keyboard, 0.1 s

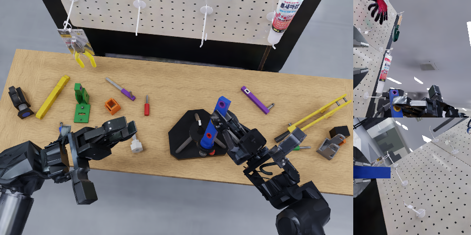R 103 793 311, -64 -13 76, 60 53 60, 16. L -114 753 270, 84 -46 29, 47 88 6, 31. Camera 1164, 0 93 36, 100 0 0

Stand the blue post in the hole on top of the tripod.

R> a10 r9 s6 i3 q3 j1 x16 L> d2 r2 s1 i3 e1 j2 x1
